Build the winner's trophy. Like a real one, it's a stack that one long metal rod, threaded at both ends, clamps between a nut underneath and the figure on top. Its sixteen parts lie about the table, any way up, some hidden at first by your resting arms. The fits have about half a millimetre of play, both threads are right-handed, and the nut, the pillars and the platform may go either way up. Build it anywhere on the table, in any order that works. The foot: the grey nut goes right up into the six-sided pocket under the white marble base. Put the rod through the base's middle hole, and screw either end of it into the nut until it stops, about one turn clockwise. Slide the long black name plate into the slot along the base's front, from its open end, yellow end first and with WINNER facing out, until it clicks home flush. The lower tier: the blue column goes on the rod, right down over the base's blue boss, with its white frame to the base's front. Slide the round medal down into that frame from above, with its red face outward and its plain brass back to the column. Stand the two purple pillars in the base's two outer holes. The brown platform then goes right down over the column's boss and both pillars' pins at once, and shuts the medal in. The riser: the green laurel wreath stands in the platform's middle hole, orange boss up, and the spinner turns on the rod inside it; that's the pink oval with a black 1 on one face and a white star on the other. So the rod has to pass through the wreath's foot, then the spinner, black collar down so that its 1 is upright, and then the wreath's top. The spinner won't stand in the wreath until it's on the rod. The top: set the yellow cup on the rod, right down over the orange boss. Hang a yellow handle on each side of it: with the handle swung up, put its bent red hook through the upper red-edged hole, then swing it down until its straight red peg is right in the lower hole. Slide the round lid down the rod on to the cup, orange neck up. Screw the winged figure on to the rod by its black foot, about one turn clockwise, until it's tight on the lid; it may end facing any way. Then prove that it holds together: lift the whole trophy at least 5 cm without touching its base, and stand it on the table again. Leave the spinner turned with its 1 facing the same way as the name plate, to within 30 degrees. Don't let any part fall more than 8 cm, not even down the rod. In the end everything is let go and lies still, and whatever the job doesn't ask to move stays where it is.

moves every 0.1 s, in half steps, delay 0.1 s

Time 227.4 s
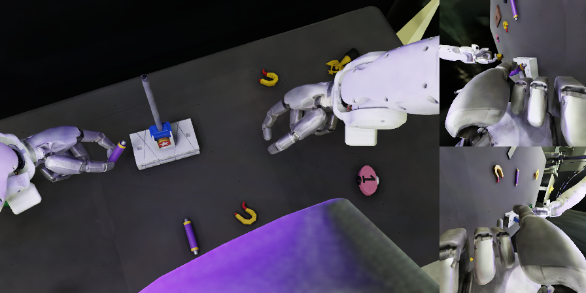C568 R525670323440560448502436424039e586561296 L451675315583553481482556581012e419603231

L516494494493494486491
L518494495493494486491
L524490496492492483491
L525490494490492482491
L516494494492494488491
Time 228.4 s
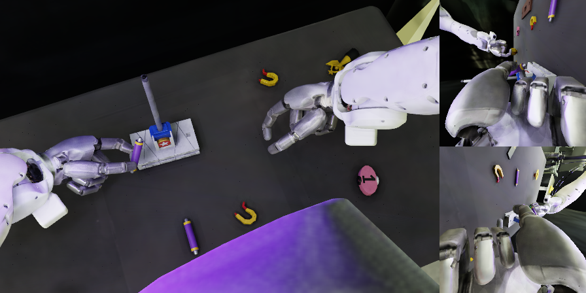C568 R525670323440560448502436424039e586561296 L462670313596526487490571570012e418606227

L522492495492492483491
L525492494490490482491
L516494494492494488491
L516494494492494488491
L522490495492492483491
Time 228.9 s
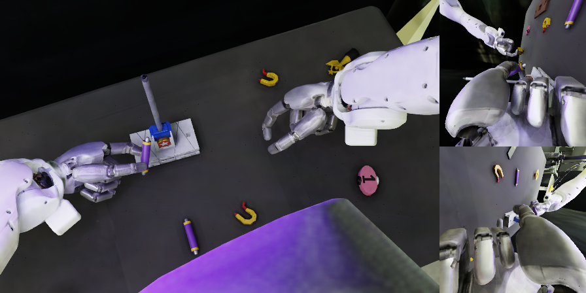C568 R525670323440560448502436424039e586561296 L468668312599511493496577564012e417608225

L525492494490492482491
L518494495492494488491
L518494495495494487491
L522492495492492483491
L525492494490490482491
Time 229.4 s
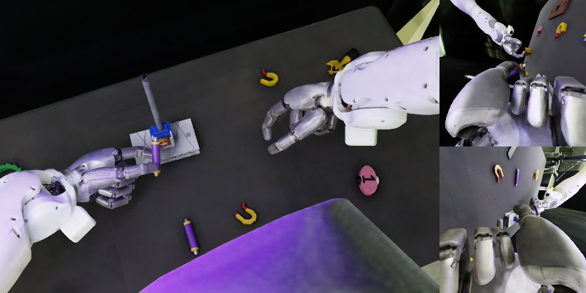C568 R525670323440560448502436424039e586561296 L473666310600496500504581558012e417609223

L517494497492494488491
L518494495492494488491
L522490495492492483491
L523492493490492482491
L518494495492494488491
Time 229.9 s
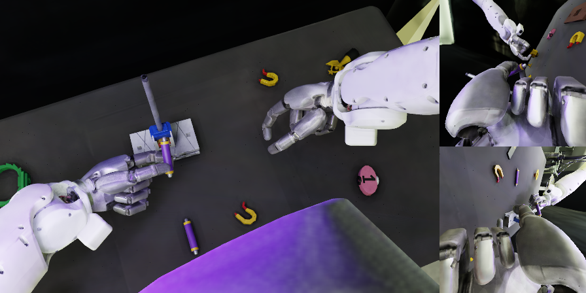C568 R525670323440560448502436424039e586561296 L479663309598481508512585552012e416611220

L518494495493494486491
L522490495492492483491
L525490494490490482491
L517494497492492488491
L518494495493494486491
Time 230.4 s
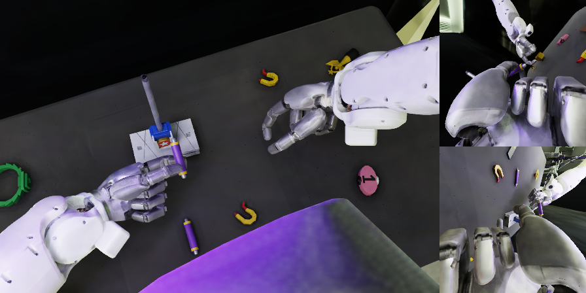C568 R525670323440560448502436424039e586561296 L484661308594470516520586547012e416613218

L522490495492492483491
L525490494490492482491
L517494497495494487491
L518494495495494487491
L524490496490492482491
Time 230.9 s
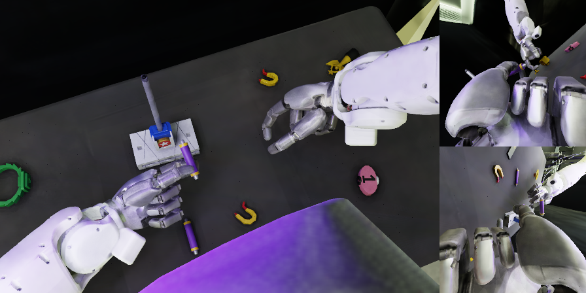C568 R525670323440560448502436424039e586561296 L490659307587458524529585543012e417616217

L527490495490490482491
L518494495494494489491
L518494495493494486491
L522490495490492482491
L527490495490490482491
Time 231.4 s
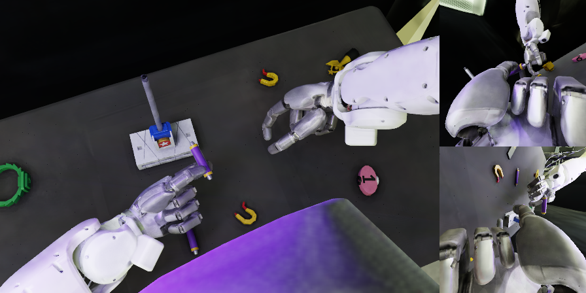C568 R525670323440560448502436424039e586561296 L496656305577447536540583538012e418619215

L517494497494494489491
L519494498490492482491
L522492499488488473491
L517496497493492481491
L506500505490490482491
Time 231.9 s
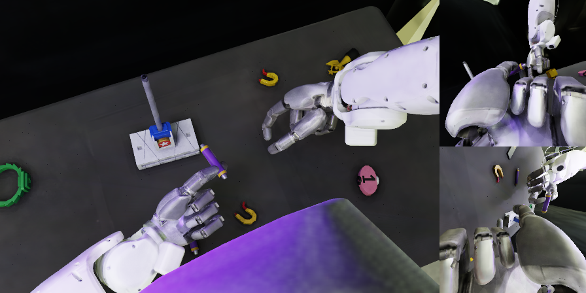C568 R525670323440560448502436424039e586561296 L501655305565439545550579536012e421623214

L500502515487484475491
L497508516487484470491
L492510518487484470491
L488510521487482470491e524532491
L488510521487482470491e526532492
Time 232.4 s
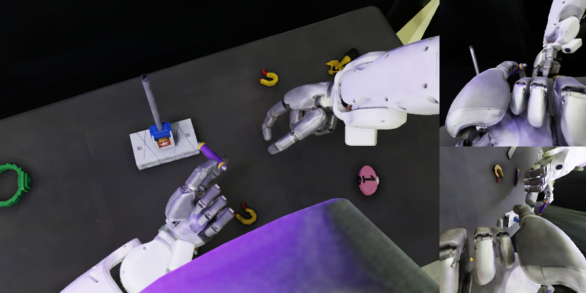C568 R525670323440560448502436424039e586561296 L498657310537431562565567536012e426630214

L489512519485484469491
L488510521487484470491
L490510522487482470491
L490510522487482470491
L491510520487484470491
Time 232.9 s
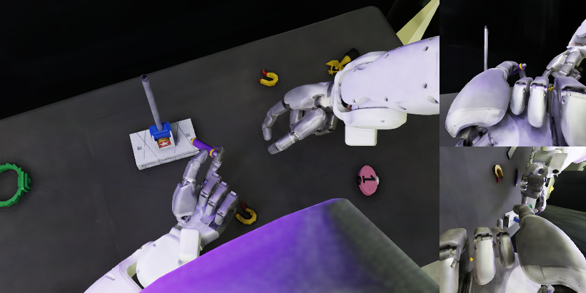C568 R525670323440560448502436424039e586561296 L495660316506434575576552540012e433636213

L488510521487484470491
L488510521487482470491
L488510521487482470491
L490510522487482470491
L490510522487482470491
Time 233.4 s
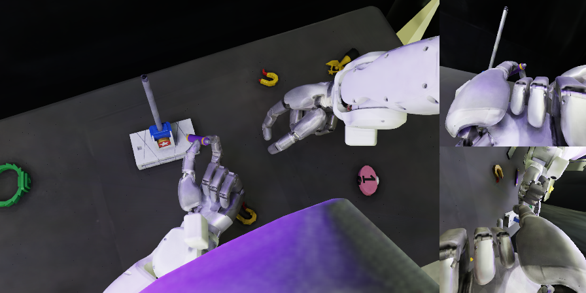C568 R525670323440560448502436424039e586561296 L492662321479444580581536546012e439641214

L489510519487484470491
L489510519487484470491
L488510521487482470491
L490508522487482470491
L490508522487484470491
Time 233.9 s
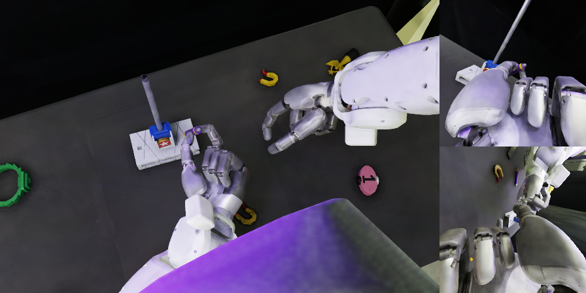C568 R525670323440560448502436424039e586561296 L488665328450466580580518557012e446644215

L489510519487484470491
L492506512492490483491
L495506511493492486491
L492508514491488481491
L494506513491488481491
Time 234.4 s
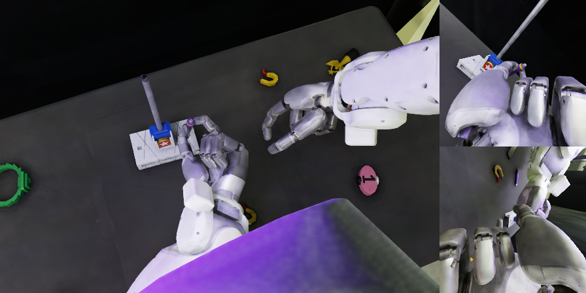C568 R525670323440560448502436424039e586561296 L486667331438482577576509564012e451646217

L495508511494492484491
L496510509495494487491
L497510507494494489491
L497510507496494489491
L497510507495494491491
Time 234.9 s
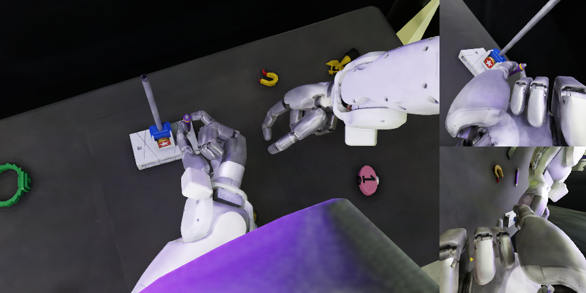C568 R525670323440560448502436424039e586561296 L485670334431495572572503569012e455647218

L498508505497496492491
L498504504
L499504502499498497491
L500506500
L500508500
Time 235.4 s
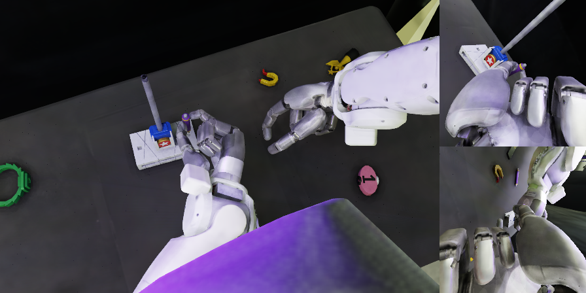C568 R525670323440560448502436424039e586561296 L485671334430498571571502570012e457647219

L500508500
L499508502499500497491
L499508502
L500506500
L500506500498498499491
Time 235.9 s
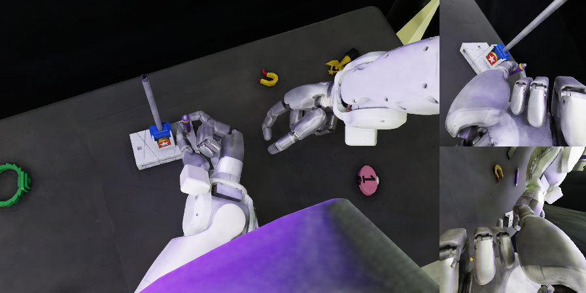C568 R525670323440560448502436424039e586561296 L484673335430499571571501570012e458647219

L500508500
L499508502
L499508502501500498491
L500506500
Le494494508
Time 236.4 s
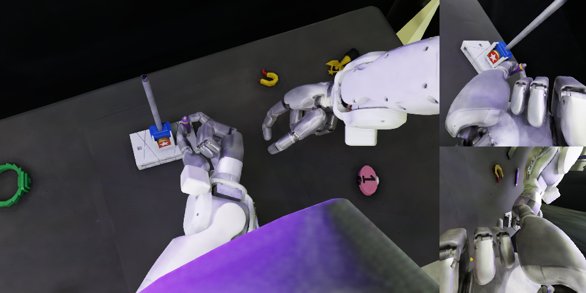C568 R525670323440560448502436424039e586561296 L484675335429500570570501571012e458647219

Le494494508
hold
hold
hold
hold
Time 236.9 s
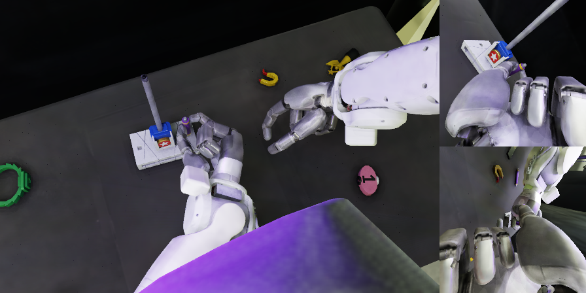C568 R525670323440560448502436424039e586561296 L484675335429500570570501571012e458647220

hold
L501502503
L501506503
L501504503
L499506502
L499506502
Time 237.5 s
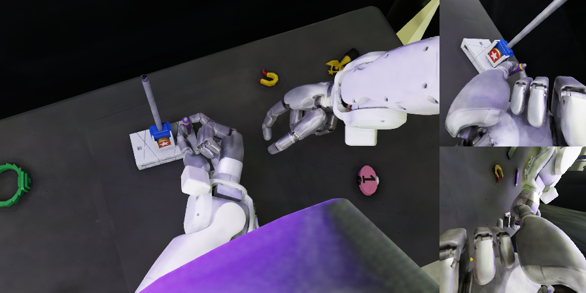C568 R525670323440560448502436424039e586561296 L484676335429500570570501571012e458647220

L500504500
L500504500
L500506500
L500506500
L502504501
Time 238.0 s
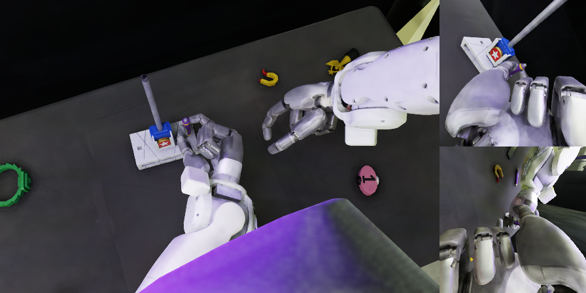C568 R525670323440560448502436424039e586561296 L484678335429500570570501571012e459647220

L502504501
L500504500e494494508
L501506498e492494507
L500504500
L500504500
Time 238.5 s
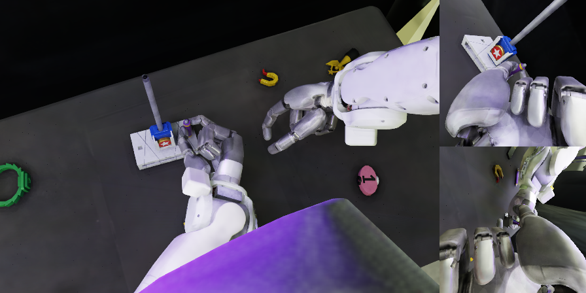C568 R525670323440560448502436424039e586561296 L484679335429500571571501571012e458646221

L500504500
hold
hold
L500500500
hold
hold
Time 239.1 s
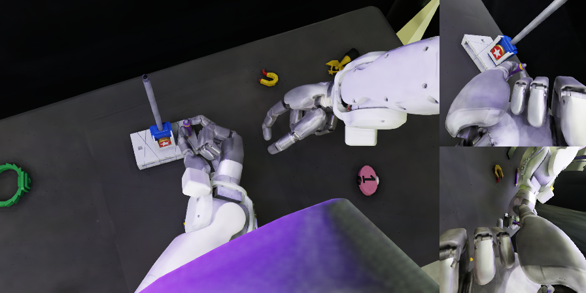C568 R525670323440560448502436424039e586561296 L484679335429500571570501571012e459646221

hold
L500500500500500500516
L500500500500500500516
L500500500500500500514
hold
hold
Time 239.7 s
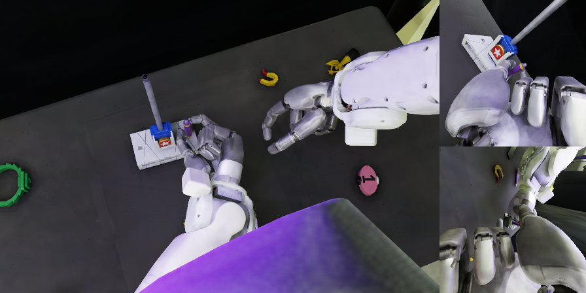C568 R525670323440560448502436424039e586561296 L485679335429500570570501571023e458646221

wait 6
L507492494
L513484486501500503500
L515484482
L515484482502502501500
L509490489
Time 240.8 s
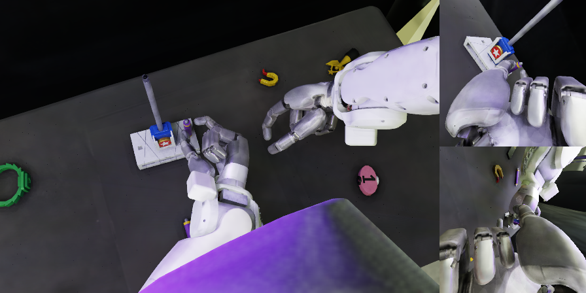C568 R525670323440560448502436424039e586561296 L488675332430498571571501570023e457646220

L506490487501502507500
L506482483505504513500
L504480482507506514500
L504480482507504514500
L503488488504502511500
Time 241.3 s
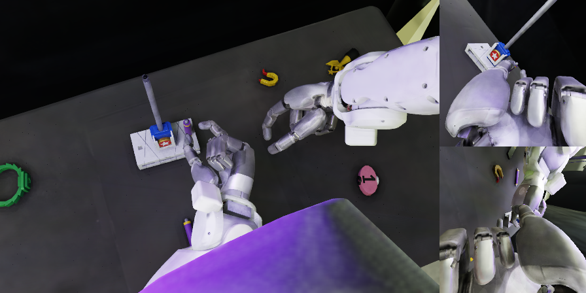C568 R525670323440560448502436424039e586561296 L489671328433488573573505568023e453646218

L496488489507506519500
L491482485512510527500
L488482483513512530500
L487482485514512533500
R494502495504492502500 L487480485514512533500
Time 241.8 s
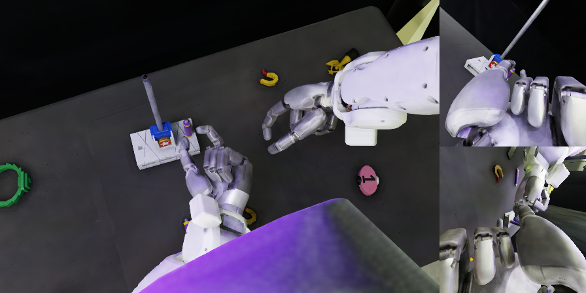C568 R525670323440560448502436424039e586561296 L487667324445466576577516562023e446644217

R487504490507484503500 L488480483514512533500
R482506485511478505500 L487484485513510530500
R481508483511476505500 L488486488511510525500
R484506486509480504500 L492488490509508519500
R484506486509478504500 L493488490508508521500
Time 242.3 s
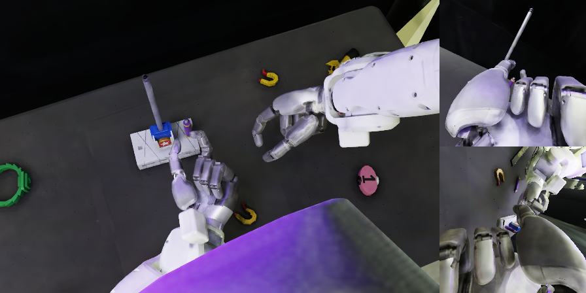C568 R521671319447563443519443420039e583563297 L485662321464446576577529557023e438640215

R481508483511474505500 L492486488511508525500
R485508484509480504500e500514504 L491488491509506519500
R484506486511480505495e505516504 L491488491509508519500
R482508485513476506495 L492486488511510525500
R484506486508478506500 L492488490508508521500
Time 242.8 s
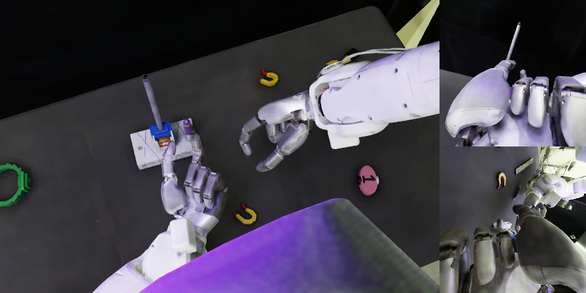C568 R517673315457566439539452421037e581566298 L483659318483433572574540554023e433636214

R485506484509478504500 L491488491509506519500
R481508483511476505500 L492486490512508523500
R482506485509480504500e507518503 L492488490509508519500
R482506485509478504500e512518503 L492488490508508521500
R483508484511476505500 L492486490511508525500
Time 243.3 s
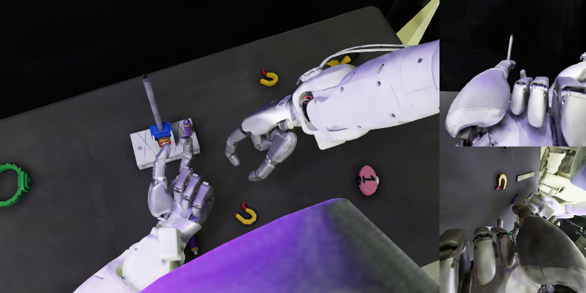C568 R512674311467570437556461427037e578568299 L481655315502425567569549553023e428632213

R485506484509480504500 L491488491509506519500
R484506486509478504500 L491488491508508521500
R481508483513474506500e497516503 L491488491509510524500
R483506484511478505500e505518502 L490490493509506519500
R484506486509480504496 L491494496508506521500
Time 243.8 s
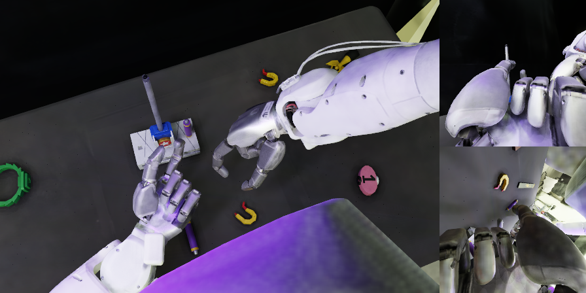C568 R508676307477575438572470438037e576571300 L479652313522422559562558553023e423627212

R481508485511476505500 L488498497507506527500
R484506486508480506500 L487498499505506522500
R485506484509478504500e497514503 L488502501505506522500
R481508483511474505500e495516502 L488506501505506527500
R484506486509480504500 L488504501505504522500
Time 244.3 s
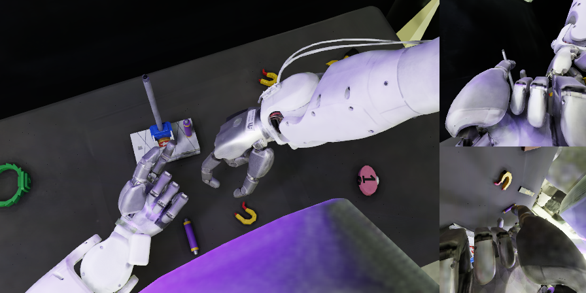C568 R503678302488581442586480454032e572574301 L476653312545427552550569553023e419623212

R483506484509480504500 L488504503505504522500
R481508483511476505500 L487504505505506527500
R485506484511478505500 L488504503505506522500
R485506484511478505500e493512501 L488504503505504522500
R481506483511474505500e491516500 L488506503505506527500
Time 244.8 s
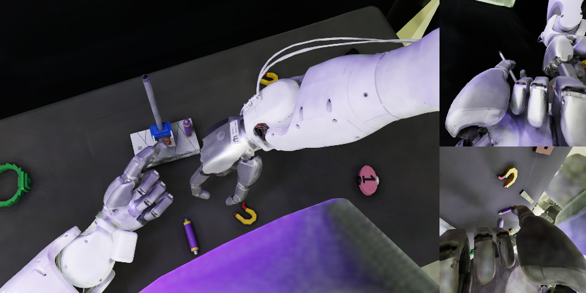C568 R499680298496586449595488471032e567576300 L473654313563437546536576554023e417619212

R484506486509480504500 L488504503503504521500
R482506485509480504500 L489504504503504521500
R481508483511476505500 L488506503505506527500
R483506484509478504500 L488504503505504522500
R483506484509478504500 L488504501505504522500
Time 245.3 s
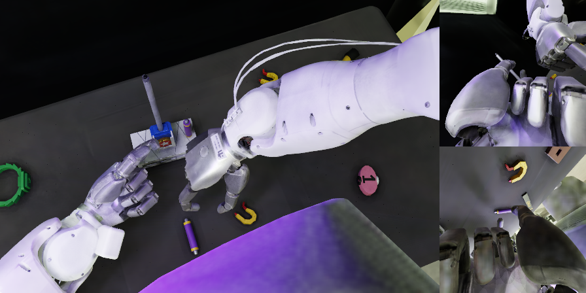C568 R494681294502590456599493490032e562578300 L470655314577450540522580557023e415615213

R481508483510474507500e481510498 L488504503505506527500
R485506484508478506500e487510499 L488504503505506522500
R485506484509480504500 L488504503505506522500
R481508483513474506500 L488506503505506527500
R482506485509478504500 L489502504505504522500
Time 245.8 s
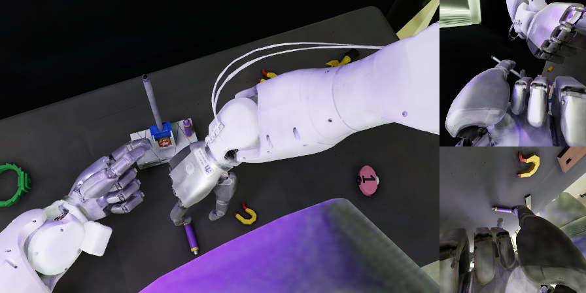C568 R490683290506594466599498512032e557579299 L467657314588467534507580560023e413612213

R482506485509480504500 L489504504505504522500
R483506484511476505500 L488506503504506524500
R483506484509478504500e488510497 L488504503505504522500
R488506488507484503500e496512500 L488504503505506527500
R491506491505488502500 L485504504507508532500
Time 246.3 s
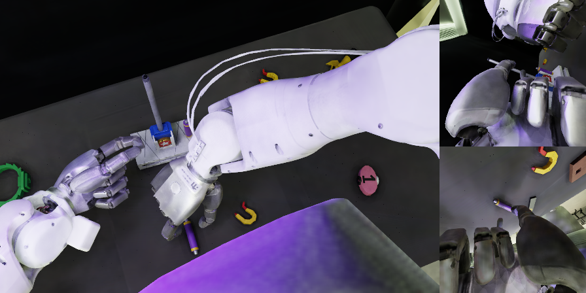C568 R486685287508596475596500529032e552580298 L464658315595488527492577564023e412608214

R494502495504492502500 L489502504504504520500
L489504504504504520500
L488506503505506527500
L489502504504504520500
Re511508505 L490502502505504518500
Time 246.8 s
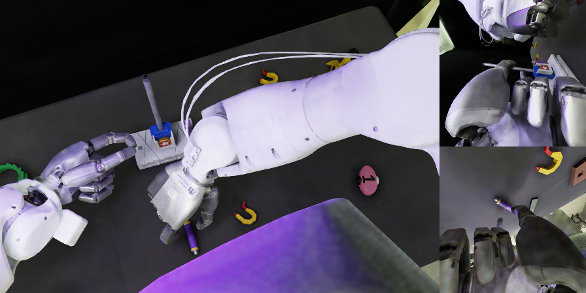C568 R485685286508597476595500531032e552581298 L462659316597504523481572567023e411605214

Re513510506 L490504502505504522500
L490502502503504521500
L493502501503502512500
L493502501503502512500
L493502501504504515500
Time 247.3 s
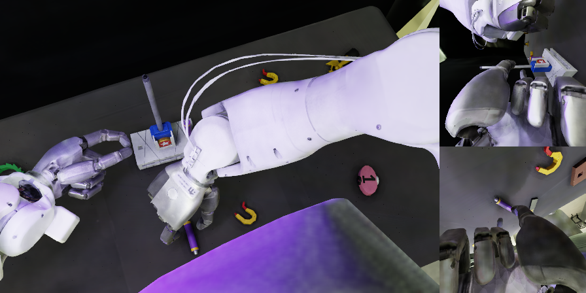C568 R485685286507597476595500531032e553581298 L459661316596520521472565570023e410602214

L494500504504504515500
L495502502502504514500
L495502502503502512500
L493502501503502512500
L493502501503504512500
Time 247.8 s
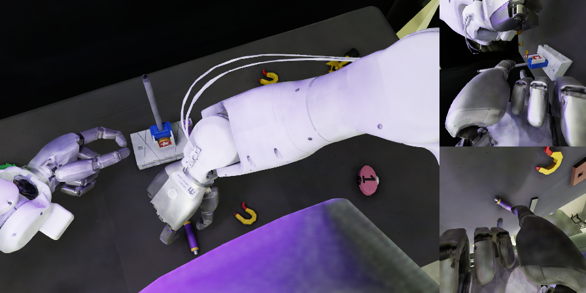C568 R485685286508597476595500531032e553582298 L458661316593532518465558574023e410600215

L495502502503504512500
Re509506504 L495502502503502512500
Re509506504 L495502502503502512500
L495502502502502510500
L495502502502502510500
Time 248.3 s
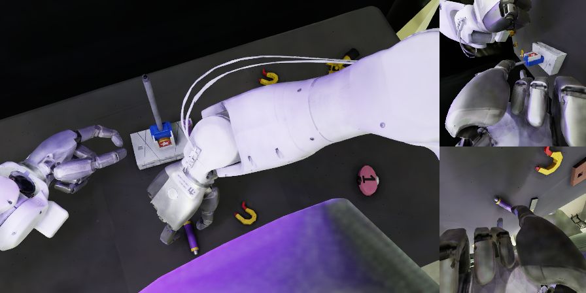C568 R486685286508597476595500531032e554582298 L456662317590541517462553576023e410599215

L495502502501502512500
L497500501501502507500
hold
hold
hold
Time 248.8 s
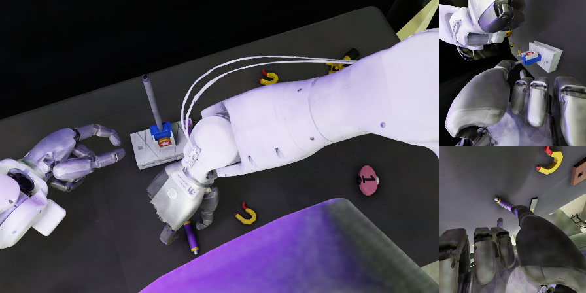C568 R485685286508597476595500531032e554583298 L456662317588546516460550576023e409598215

hold
R501506498
R500512496
R500514496
R499508497
R499508497
R499510497
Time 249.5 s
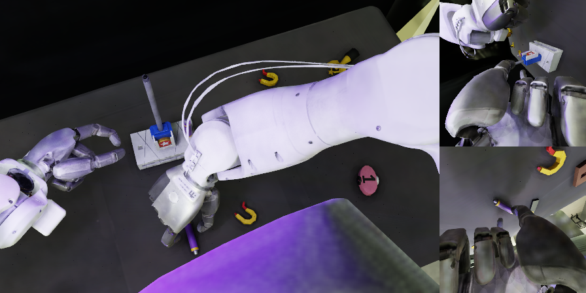C568 R486688285508597476595500531032e553584298 L456662317588545516460550577023e409598215

R499510497
R499510497
R499508497
R499506497
R498506499
